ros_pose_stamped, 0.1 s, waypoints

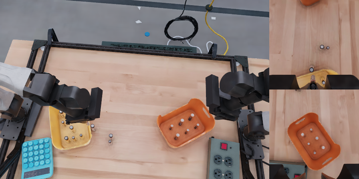R 6 -280 194, 1 46 -89, 100 -3 0, 33. L -30 177 128, 0 -48 -88, -100 -3 1, 11. Camera -307 -7 967, 44 1 -90, 7 -100 2
right_pose: {position: {x: 0.0063, y: -0.2798, z: 0.1942}, orientation: {x: -0.698, y: -0.676, z: -0.168, w: 0.164}}
right_gripper: {position: 0.0325}
left_pose: {position: {x: -0.0304, y: 0.1772, z: 0.1276}, orientation: {x: 0.696, y: -0.674, z: 0.174, w: 0.177}}
left_gripper: {position: 0.0110}

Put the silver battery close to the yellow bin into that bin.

right_pose: {position: {x: 0.0064, y: -0.2794, z: 0.1941}, orientation: {x: -0.700, y: -0.674, z: -0.171, w: 0.162}}
right_gripper: {position: 0.0321}
left_pose: {position: {x: -0.0115, y: 0.2306, z: 0.1035}, orientation: {x: 0.759, y: -0.607, z: 0.185, w: 0.148}}
left_gripper: {position: 0.0000}
